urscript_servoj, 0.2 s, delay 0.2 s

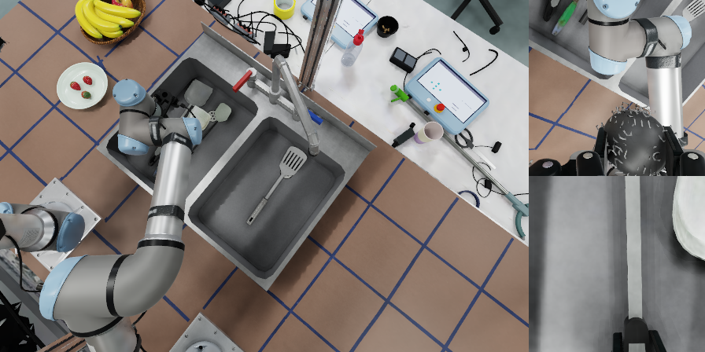R joints 132 -35 54 -110 -91 33, 525 271 23, 1 0 -100, 16 -99 1, 21. L joints -60 -90 -51 -144 62 -6, 422 320 589, 3 -52 -85, 63 -65 42, 40. Camera 492 -229 976, 13 12 -98, 64 -77 -1
servoj([2.2988, -0.6138, 0.9435, -1.9161, -1.5833, 0.5790]) # right
rq_move(196) # right
servoj([-1.0478, -1.5775, -0.8982, -2.5208, 1.0907, -0.0980]) # left
rq_move(141) # left

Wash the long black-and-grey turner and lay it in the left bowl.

servoj([2.2992, -0.6167, 0.9405, -1.9104, -1.5833, 0.5794]) # right
rq_move(145) # right
rq_move(255) # left
